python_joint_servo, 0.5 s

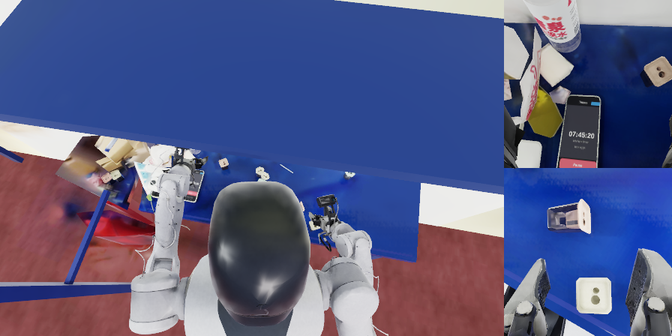R joints -125 -76 116 -138 -52 -15 59, 287 -291 126, 65 25 -71, 20 -97 -16, 65. L joints 69 -76 -84 -104 74 0 -62, 556 241 197, 78 -12 -61, -17 -99 -2, 120. Camera 26 -4 1217, 41 -1 -91, -5 -100 -1
right.servo_j([-2.180, -1.323, 2.017, -2.413, -0.902, -0.257, 1.029])
right.gripper.move(0.065)
left.servo_j([1.208, -1.332, -1.464, -1.818, 1.284, -0.006, -1.079])
left.gripper.move(0.120)

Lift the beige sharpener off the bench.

right.servo_j([-2.354, -1.369, 2.130, -2.410, -0.808, -0.379, 0.979])
right.gripper.move(0.064)
